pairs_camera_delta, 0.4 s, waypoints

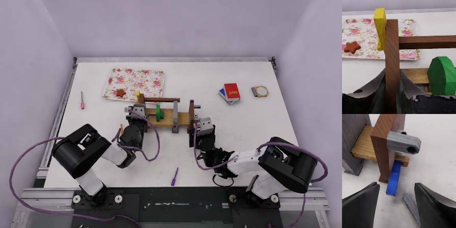R 116 77 994, -20 -65 73, 98 -20 9, 49. L -126 -18 984, 6 -86 51, 100 5 -3, 14. Camera 952, 0 -53 -85

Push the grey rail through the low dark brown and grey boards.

R: position x=+11 y=+18 z=-24 rotation rx=-10.1 ry=+3.6 rz=-11.1 grip=+1 | L: position x=+0 y=+0 z=+0 rotation rx=+0.0 ry=-0.1 rz=-0.1 grip=-14
